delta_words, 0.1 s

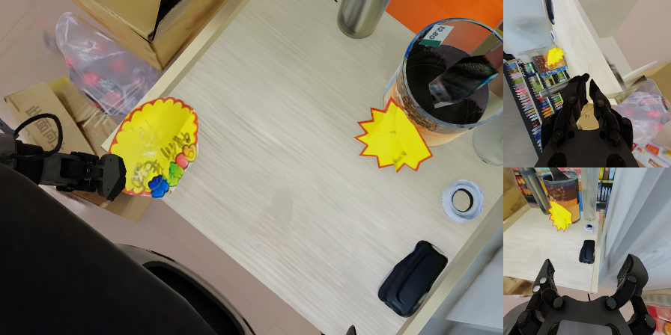R 185 880 -95, 49 26 83, 86 -2 -51, 121. L -188 946 132, 83 56 -5, -56 83 3, 0. Camera 1023, 0 99 15, 100 0 0

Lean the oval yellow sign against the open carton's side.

L right 4 up 13 away 2 ccw 1 close 1
